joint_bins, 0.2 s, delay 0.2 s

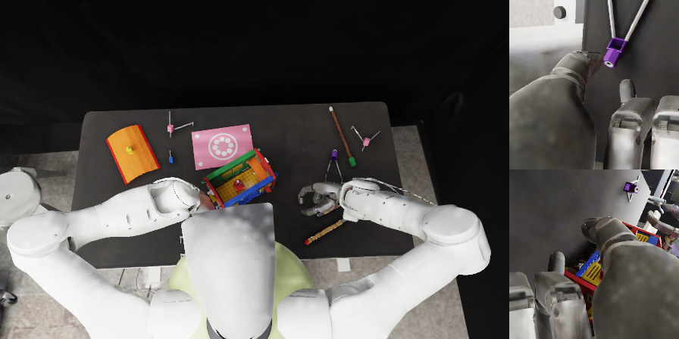R joints 112 -59 -67 101 -50 0 16, 322 -208 72, -40 64 -66, -87 -4 49, 32, tips -42 -72 200, -39 -111 199, -20 -74 103, 1 -77 96, 20 -84 87. L joints 91 -56 -21 120 -100 43 -1, 253 127 103, -40 22 -89, 66 -61 -45, 30, tips -46 73 199, -43 111 199, -20 74 102, 0 76 96, 18 82 86. Camera 58 -20 1217, 33 -2 -94, -3 -100 1

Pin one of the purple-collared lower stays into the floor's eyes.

130 126 125 131 119 123 128 82 128 128 128 128 128 128 128 128 128 128 128 128 128 128 128 134 136 113 125 132 120 122 85 128 128 128 128 128 128 128 128 128 128 128 128 128 128 128
